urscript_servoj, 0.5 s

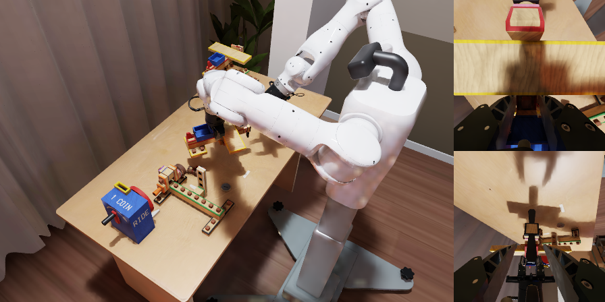R joints 40 -44 -63 -126 -85 -8 11, 409 -73 198, 46 50 -73, -82 54 -15, 49. L joints -22 -74 46 -80 -41 9 -49, 496 50 157, 12 -13 -99, -82 55 -17, 31. Camera -79 816 1036, 39 -58 -71, -83 -56 0
servoj([0.7036, -0.7688, -1.1081, -2.2061, -1.4908, -0.1435, 0.1878]) # right
rq_move(102) # right
servoj([-0.3850, -1.2908, 0.7961, -1.3924, -0.7120, 0.1510, -0.8467]) # left
rq_move(156) # left

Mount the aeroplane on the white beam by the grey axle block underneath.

servoj([0.7887, -0.7544, -1.0912, -2.1924, -1.4455, -0.2087, 0.1189]) # right
rq_move(100) # right
servoj([-0.3845, -1.2908, 0.7962, -1.3914, -0.7119, 0.1510, -0.8465]) # left
rq_move(255) # left
